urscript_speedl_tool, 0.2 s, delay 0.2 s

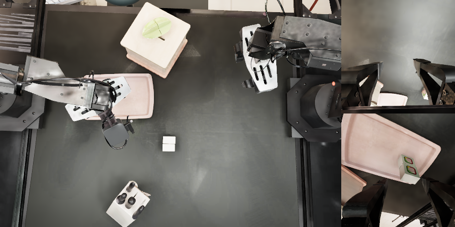R -174 649 129, -10 99 14, -87 -2 -49, 51. L 189 613 195, 0 100 0, 23 0 -97, 52. Camera 766, 1 99 14, 100 -1 0

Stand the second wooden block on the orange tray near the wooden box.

speedl(in_tool([0.151, 0.012, 0.013, -0.02, 0.09, -1.84]), a=5) # right
rq_move(0) # right
speedl(in_tool([0.000, 0.000, 0.000, 0.00, 0.00, 0.00]), a=5) # left
rq_move(0) # left
